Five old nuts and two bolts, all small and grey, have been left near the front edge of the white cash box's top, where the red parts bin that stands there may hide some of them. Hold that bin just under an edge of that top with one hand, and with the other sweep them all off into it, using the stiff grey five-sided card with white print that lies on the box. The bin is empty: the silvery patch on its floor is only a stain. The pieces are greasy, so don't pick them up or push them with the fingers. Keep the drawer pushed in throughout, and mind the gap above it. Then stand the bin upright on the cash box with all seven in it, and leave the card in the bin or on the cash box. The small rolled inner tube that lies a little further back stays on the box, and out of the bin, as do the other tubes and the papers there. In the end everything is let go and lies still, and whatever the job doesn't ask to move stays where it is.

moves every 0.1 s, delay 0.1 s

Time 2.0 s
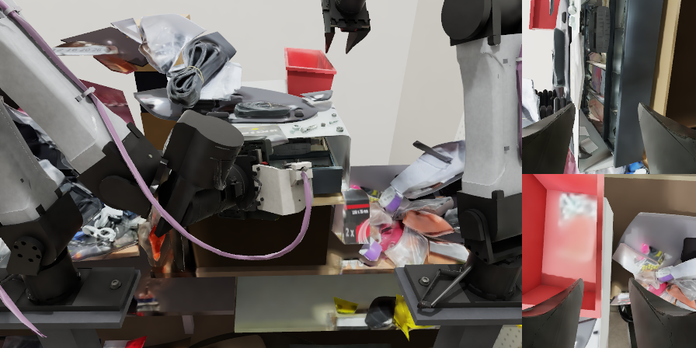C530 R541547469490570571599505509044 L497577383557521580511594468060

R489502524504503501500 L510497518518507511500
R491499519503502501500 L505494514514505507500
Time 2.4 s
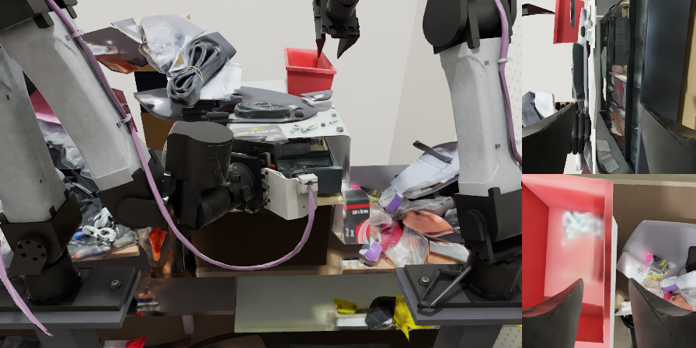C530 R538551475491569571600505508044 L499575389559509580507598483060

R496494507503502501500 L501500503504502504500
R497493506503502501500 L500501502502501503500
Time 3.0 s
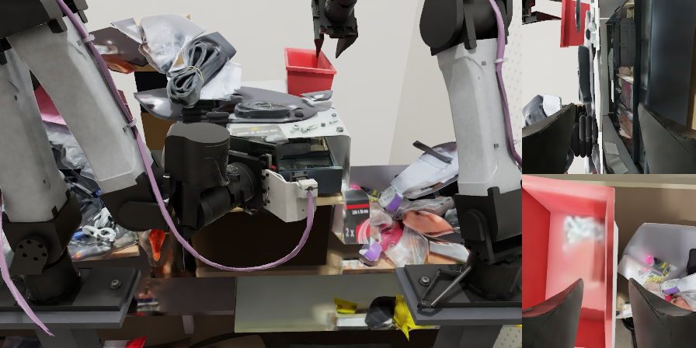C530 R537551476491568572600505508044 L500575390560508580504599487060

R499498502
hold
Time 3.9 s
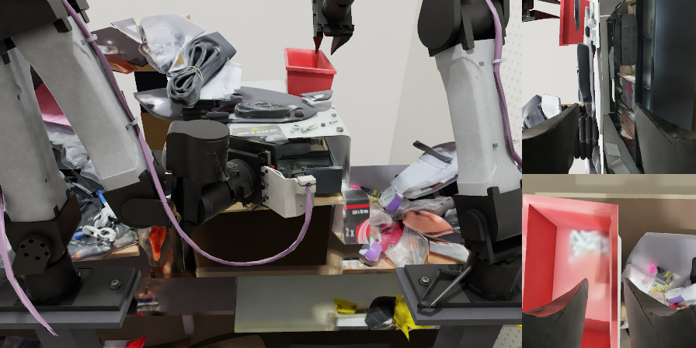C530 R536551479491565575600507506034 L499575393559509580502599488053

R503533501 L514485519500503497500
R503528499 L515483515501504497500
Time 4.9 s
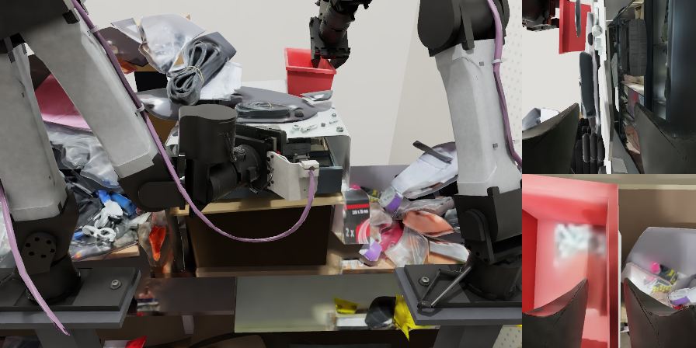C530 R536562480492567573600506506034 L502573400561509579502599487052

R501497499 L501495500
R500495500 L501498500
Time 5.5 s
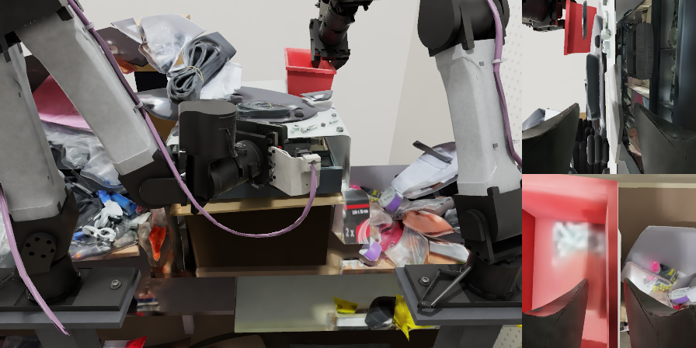C530 R536563480492568573600506506034 L503571400561508579503599487052

R500495500
R500495500
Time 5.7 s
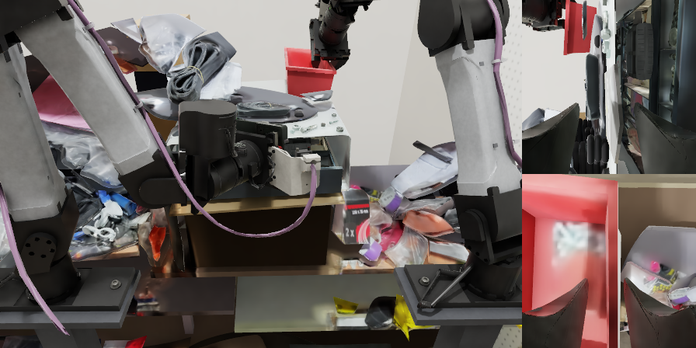C530 R536563480492568573600506506034 L503572400561508579504599487052

R500495500
R500495500
R500495500
R500495500
R500495500
R500496500
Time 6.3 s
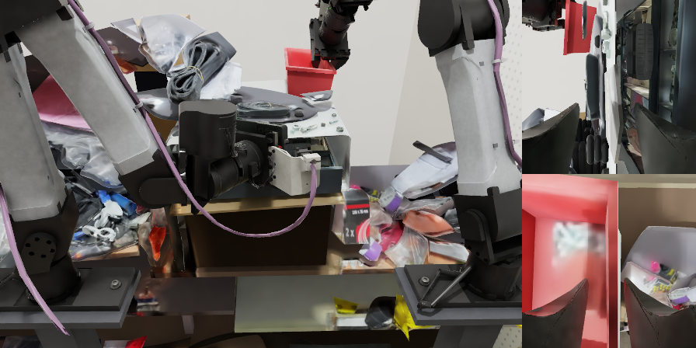C530 R536563480492568573600506506034 L503571400561508579504599487052

R500497500
hold
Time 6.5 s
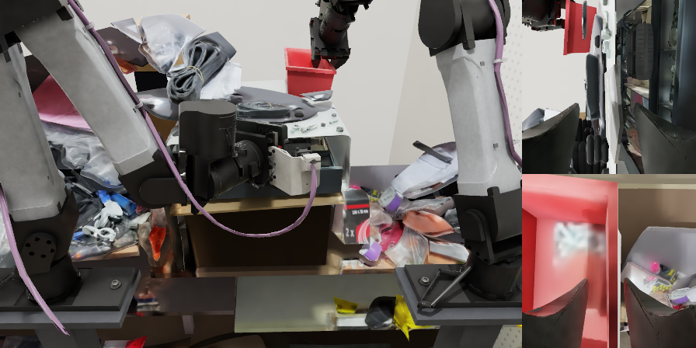C530 R536562480492567573600506506034 L503571400561508579504599487052

hold
hold
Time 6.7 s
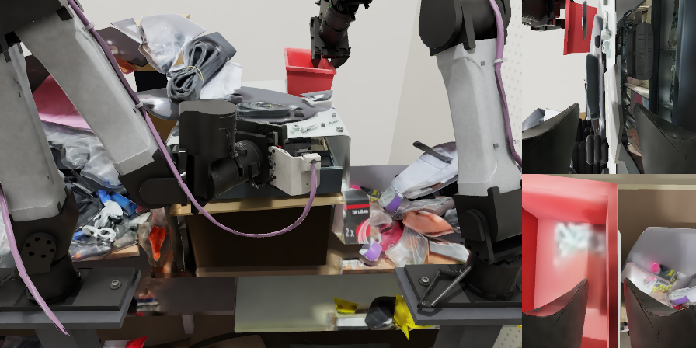C530 R536562480492567574600506506034 L503571400561508579504599487052

hold
R500497505501498501466 L500500500500500500460
R500493510502497501466 L500500500500500500460
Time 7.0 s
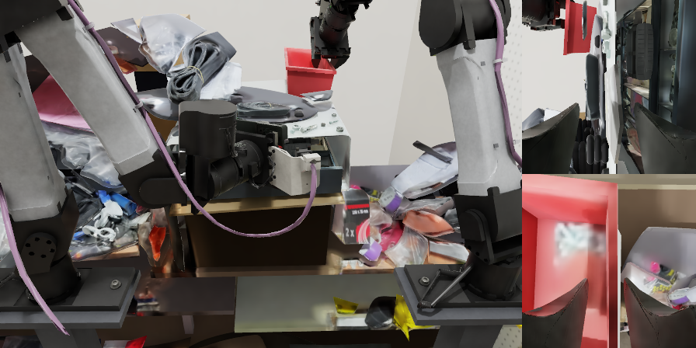C530 R536562480492567574600506506025 L503571400561508579504599487044

R500494509502497501484 L500500500500500500466
R498497508502497501500 L499500500500500500487
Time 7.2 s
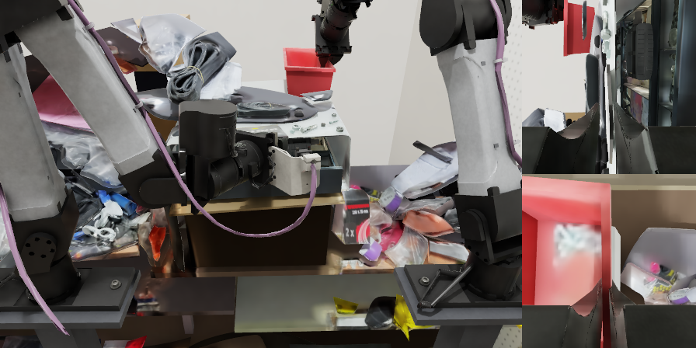C530 R536561480491567574600506506004 L503572400561508579504599487008

R498498508
R498498508
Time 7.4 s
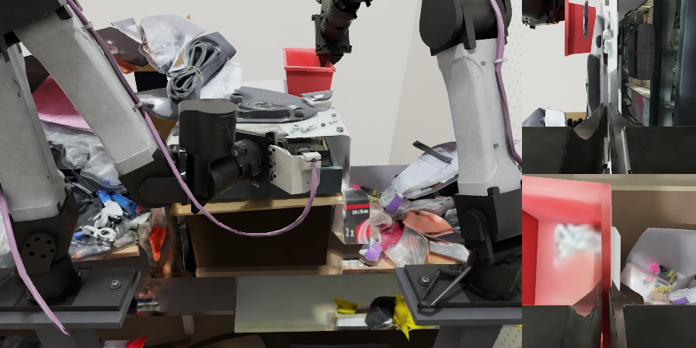C530 R536561480491567574600506506003 L503571400561508579504599487003

R496489510504497502497 L500501500499500498500
R494480512506497504497 L500501499497500496498
R494458512510497505497 L501492500494498491498
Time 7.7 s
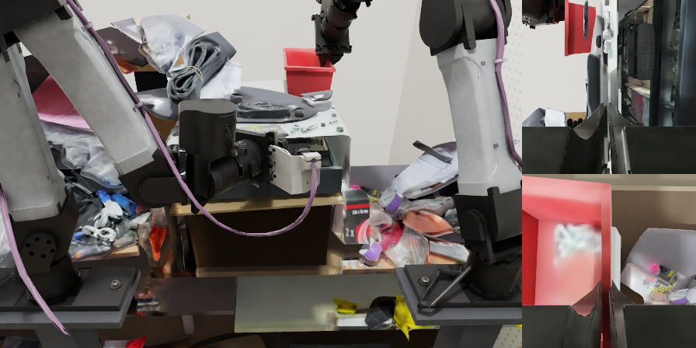C530 R536561480491567574600506507003 L503571400561508579505599487003

R495438511513497507497 L501483500491496487498
R502432503512497507497 L498468501484492479498
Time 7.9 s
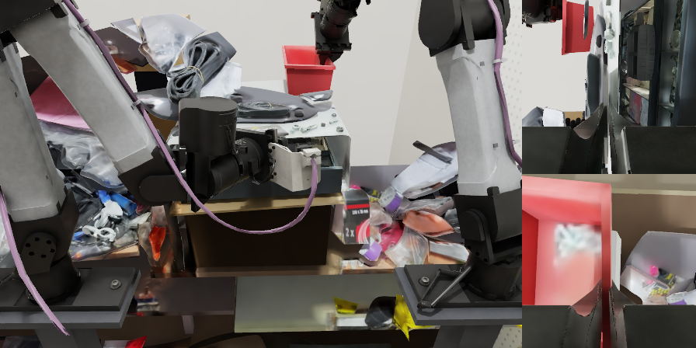C530 R536558481490566575599506508003 L503570400561509579507598484003

R508436495510496506497 L495455501478487471498
R524459485505496504497 L491446501473476462498
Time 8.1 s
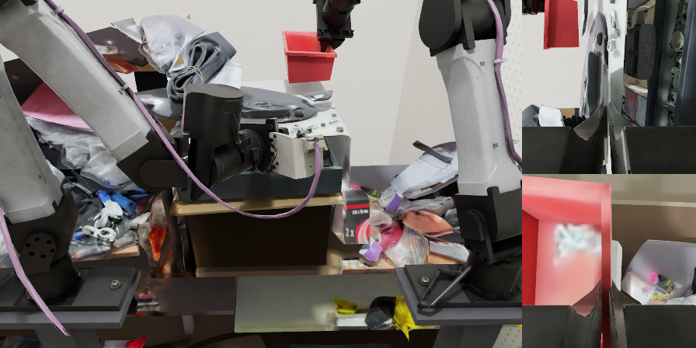C530 R537552482488563577599507509003 L502568401558513580511596476003

R535470478503495503497 L488446501470467456498
R548470472505496503497 L491458502474459452498
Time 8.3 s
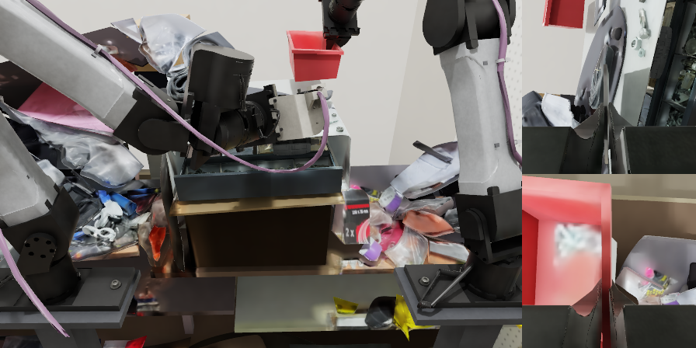C530 R541551480488565575599507510003 L501559400551519584526590464003

R555472469506497503497 L494466503479453448498
R548488461505496502497 L505475505487453445498
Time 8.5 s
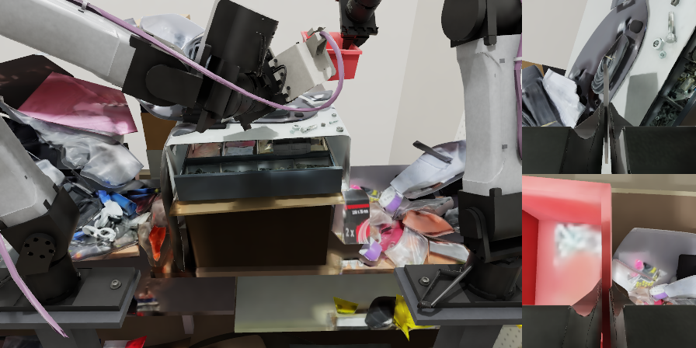C530 R551551476488566574599507509003 L500552401536524590549578460003

R538504455503495502497 L514480508493454442498
R522524446501493502497 L526488510494459438498
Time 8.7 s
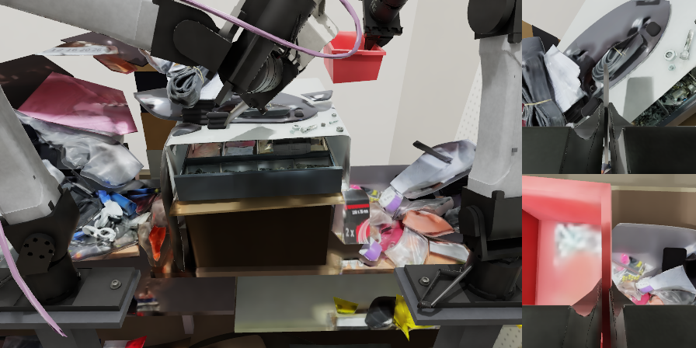C530 R562551470490565575600506508004 L500549401519527595571563468003

R511537442499491503497 L535493513494463435498
R508544439499494502497 L534499514490465433498
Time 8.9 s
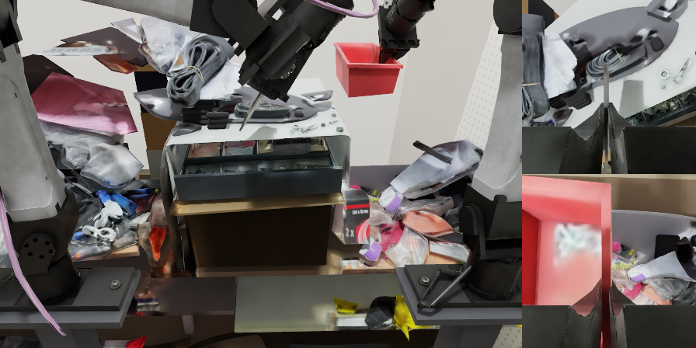C530 R567558461490567574599505509004 L504547402507528596588543481003

R509544440500497502497 L531504515485465433498
R503539445501499502497 L516505513480464437498
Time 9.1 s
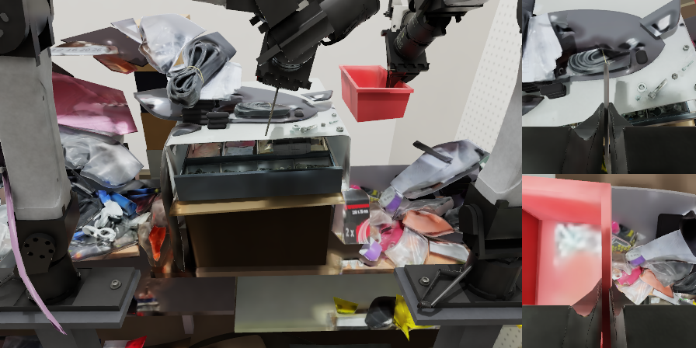C530 R570568450489569572599505510004 L508546403499533594598517495003

R498535449 L506504509477464442498
R493529458502499502497 L496502503478466453498
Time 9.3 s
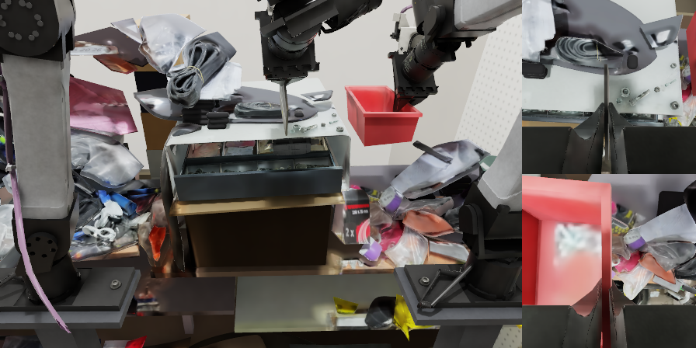C530 R571576440490570571599504510004 L508546405493545589599490513003

R492525465 L491501500480468463498
R491517476 L491505498484475476498
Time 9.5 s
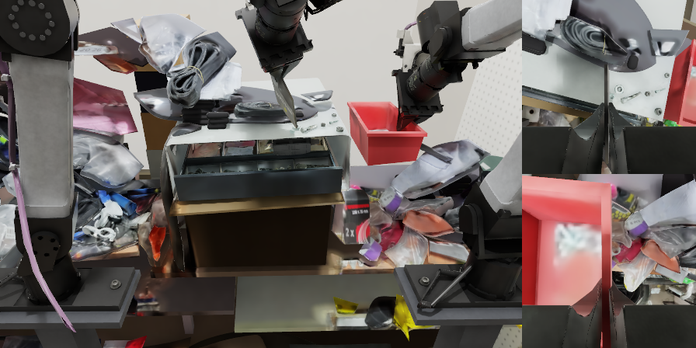C530 R572582432490570571599504510004 L505544405489557582590471532003

R491511483502499502497 L492508499488481485498
R492503492502500503497 L497510501493488493498
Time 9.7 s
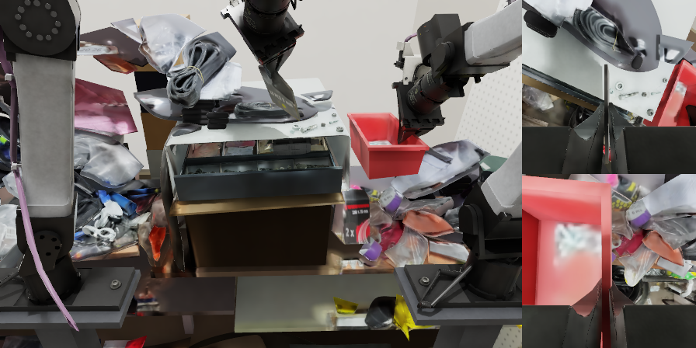C530 R571586428490571570599503510004 L502543405487565575581464546003

R493498499502500503497 L501509502496493497498
R494496502503500503497 L502509504498497500498
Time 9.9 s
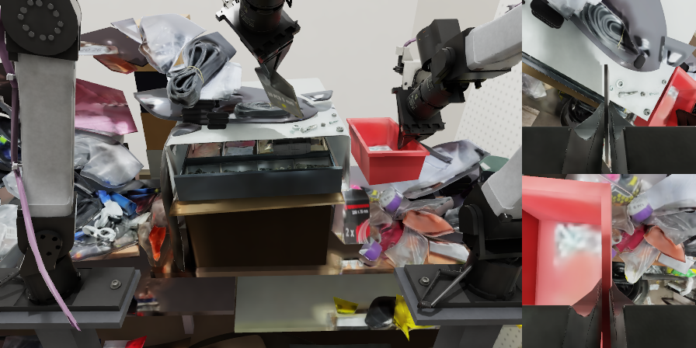C530 R571587426490571570599503511004 L502543404486568572576461552003

R493496502503500504497 L501508504
R493496501503500504497 L500507505500499503498
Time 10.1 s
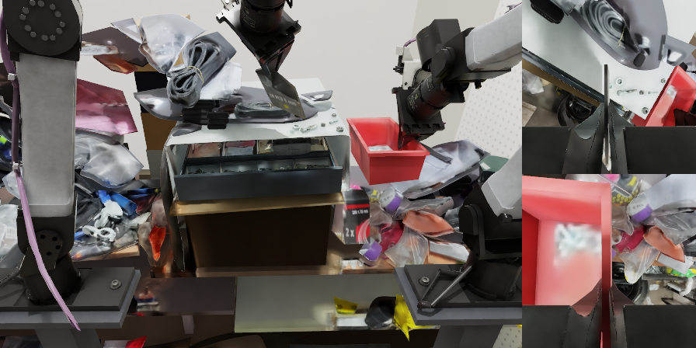C530 R571587426491571570599503511004 L502543404486569571575460553003

R493497500502500504497 L499507505500499504498
R494497500501500503497 L499506504500499504498
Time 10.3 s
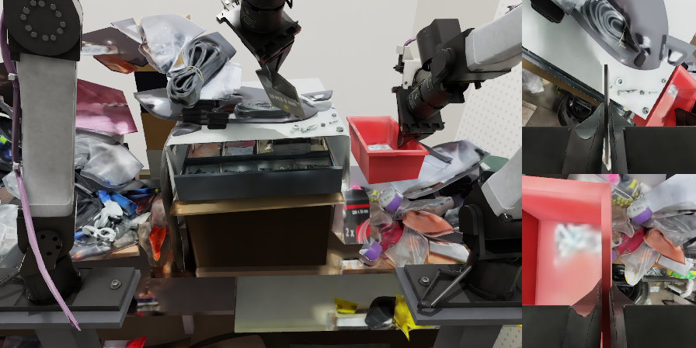C530 R571586427490570571599503510004 L502544404486570570575461554003

R495498501 L500504504
R497499500 L500500503
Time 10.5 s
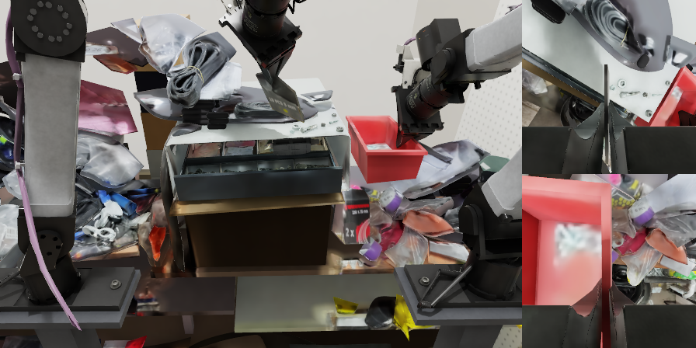C530 R570586427490569571599504510004 L502546404484570570575463554003

R498499500 L499497502
L499497501
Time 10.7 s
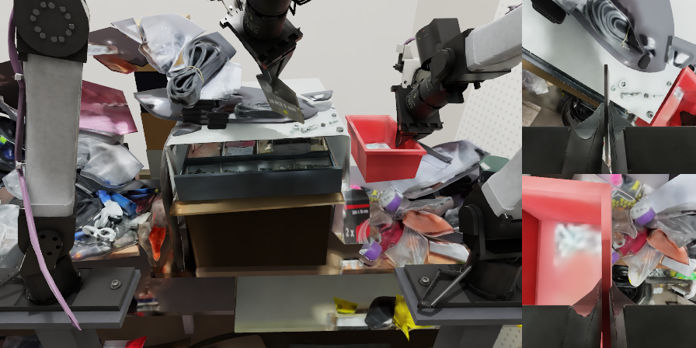C530 R570586427490569572599505510004 L502546405484570570575463554003

L499498501
hold
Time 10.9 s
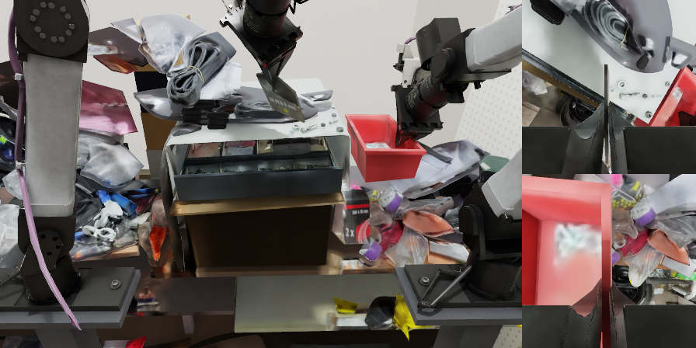C530 R570586427489569572599505510004 L502545405484569570575463554003

hold
hold
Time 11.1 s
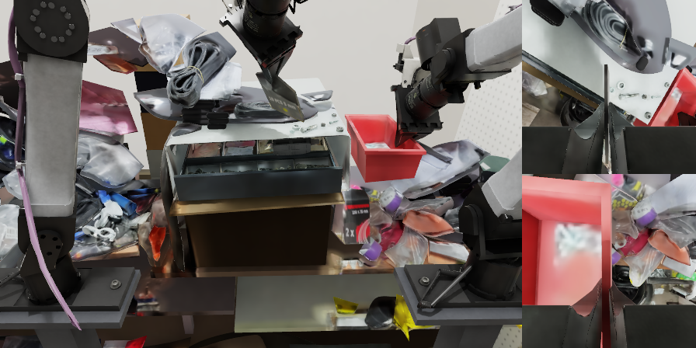C530 R569586427489569572599505510004 L502545405484569570575463554003

hold
R495500500500499502497 L501506501
R491500499500499504497 L503511501499500501498
R487500498500499505497 L502517501497500503498
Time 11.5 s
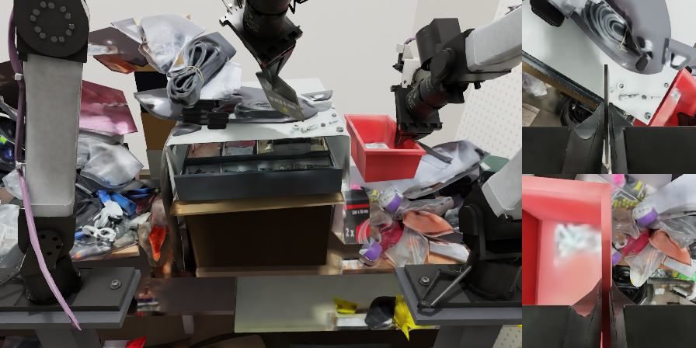C530 R569586427488569572599506511004 L502545405483569571575463554003

R485500498500499505497 L503522502496499504498
R488500499500500504497 L504524503496499504498
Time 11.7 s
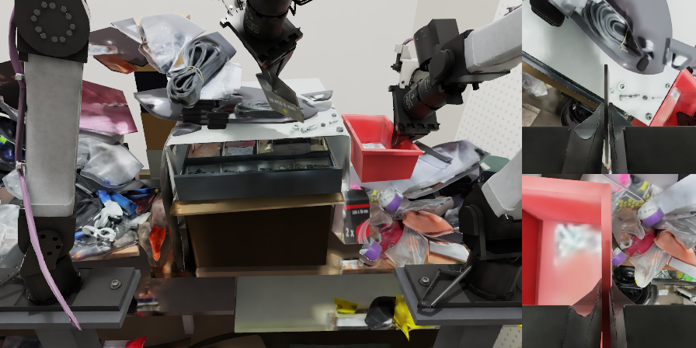C530 R567586426486569571599508512004 L502546405483569570576463554003

R491500500 L504523501496500503498
R495500500 L503517499497500502498
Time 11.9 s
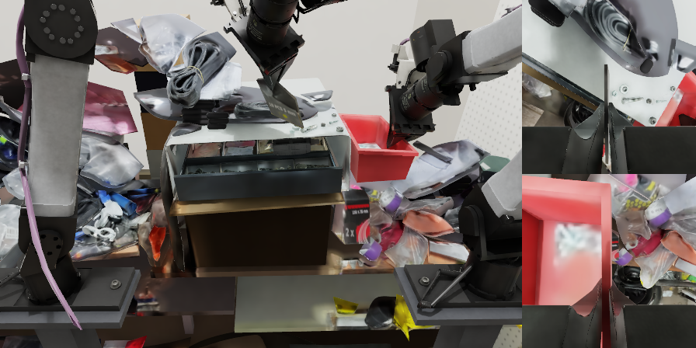C530 R565586426484568571599510512004 L503549406481569570576466555003

L501512498497500501498
L501511498
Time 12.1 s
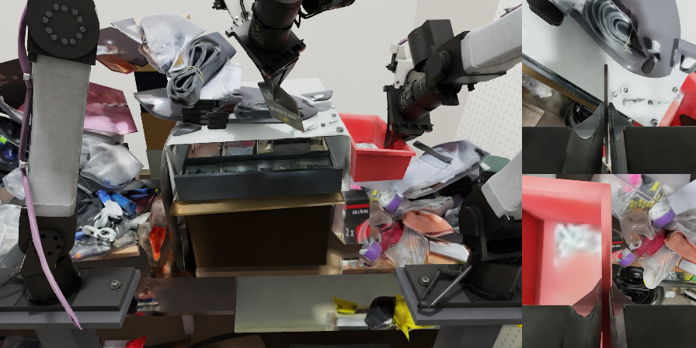C530 R564586426483568571599511512004 L503550406480569569576466555003

L501510498497501501498
L501510498497501501498
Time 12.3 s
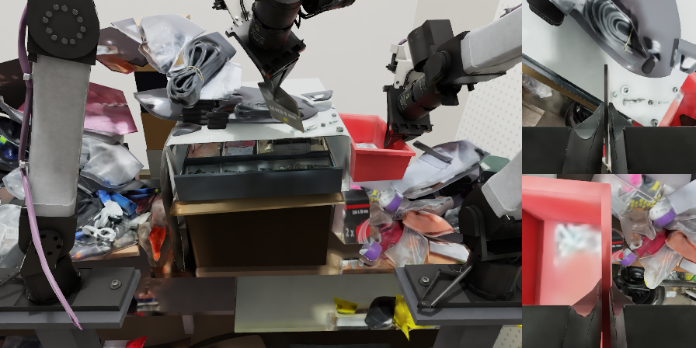C530 R563586426483568571599512512004 L503550406480569569576466555003

L502510498
L501508498
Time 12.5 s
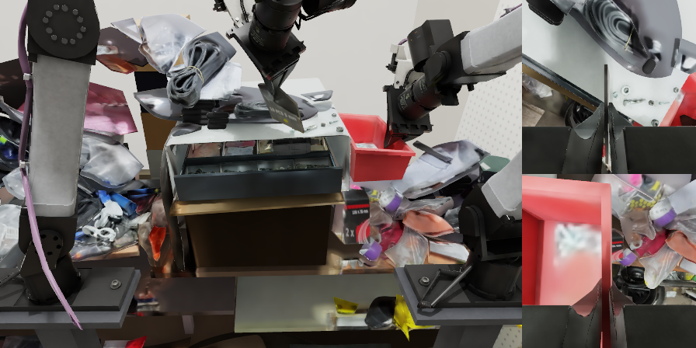C530 R563586426483568571599512512004 L503551406480570569576466556003

L501505498
L500504499
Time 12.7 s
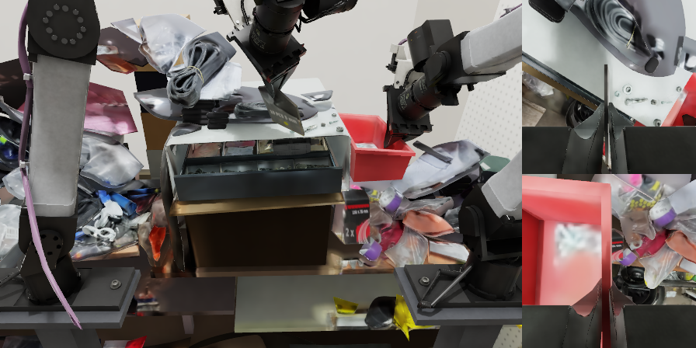C530 R563586426483568571599512512004 L503552406480570568576467556003

L500502499
hold
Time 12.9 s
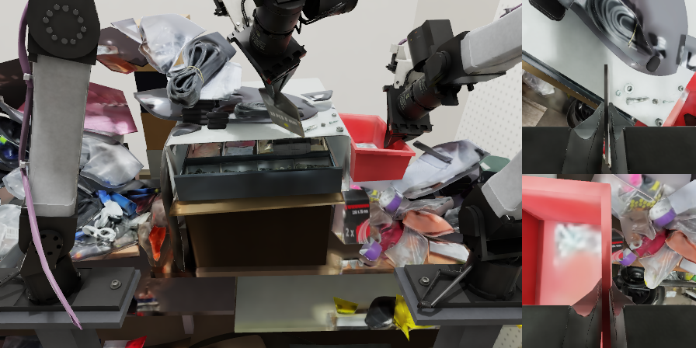C530 R563586426483568571599512512004 L503553406480571568576468556003

hold
hold
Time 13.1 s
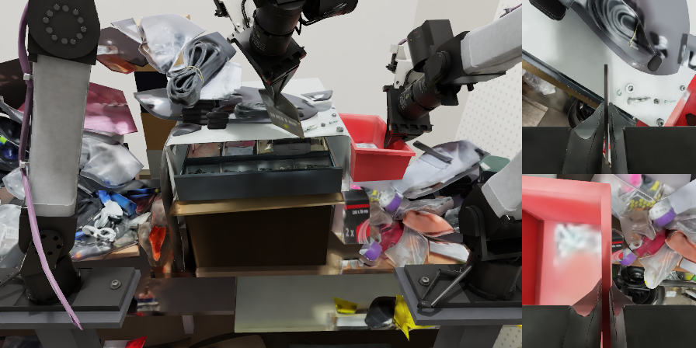C530 R563586426483568571599512512004 L503553406480571568577468556003

L501504499500500502498
L502509499500501504498
L503511501499501503498
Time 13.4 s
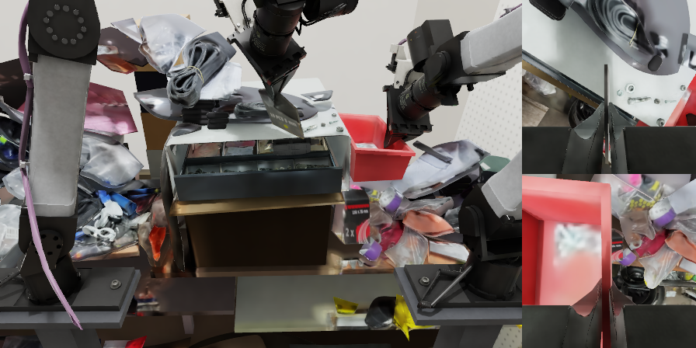C530 R563586426483568571599512512004 L503553406480571567577469556003

L504511503
L508504507501501500498
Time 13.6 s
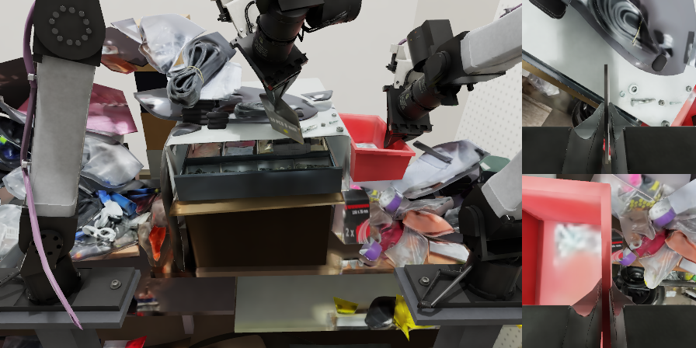C530 R563586426484568571599512512004 L504555406479571567578470556003

L511499510502500499498
L515498512502500498498
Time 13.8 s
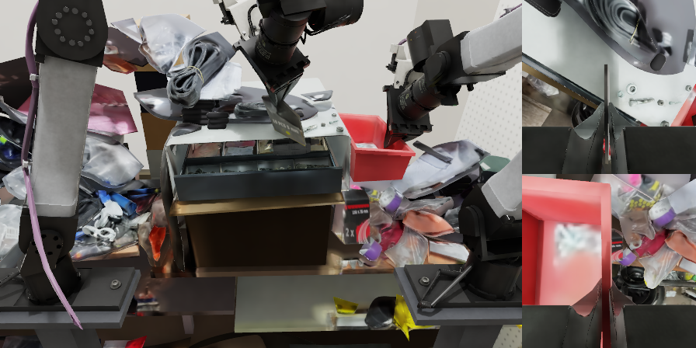C530 R564586426484568572599511511004 L505556407479571567578471555003

L520498514503500497498
L524499515502502497498
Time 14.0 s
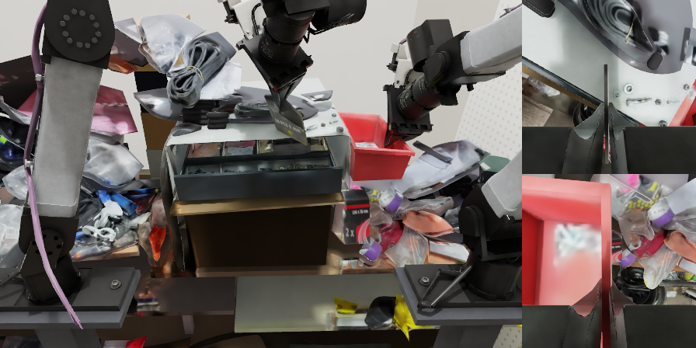C530 R564586426485568572599511510004 L506556408480571567579471554003

L526500515501503498498
L527500514500508501498
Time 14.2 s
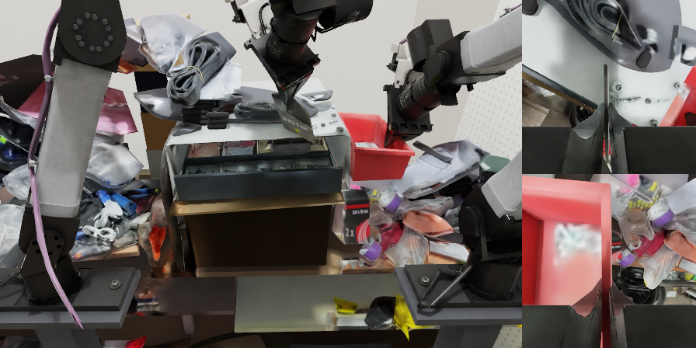C530 R564586426485568572599511510004 L510556410482571568579470553003

L528501512499513503498
L530501514499517502498
